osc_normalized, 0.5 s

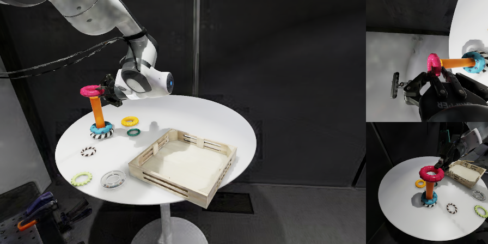R 517 364 216, -36 90 -24, 8 -22 -97, 29. Camera 184 -484 528, 61 64 -48, 72 -69 -1

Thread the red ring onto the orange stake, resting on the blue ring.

[-0.004, 0.003, -0.199, 0.000, 0.000, 0.000, 1.00]
